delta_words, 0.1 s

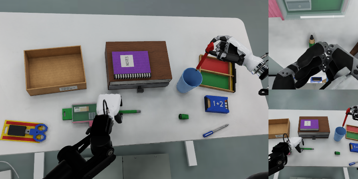R 370 661 416, -98 -17 8, 4 19 98, 19, tips -45 124 183, -48 166 202, -49 123 148, -68 130 138, -87 137 128. L 98 878 249, 61 79 5, -8 0 100, 26, tips 36 113 189, 39 175 200, 43 125 148, 65 130 140, 85 134 133. Camera 911, 15 92 35, 99 -17 0

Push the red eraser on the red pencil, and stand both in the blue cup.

R left 1 tipaway 0 close 19i500500500 L down 2 near 1 tipaway 0 open 6t500501500i500500500
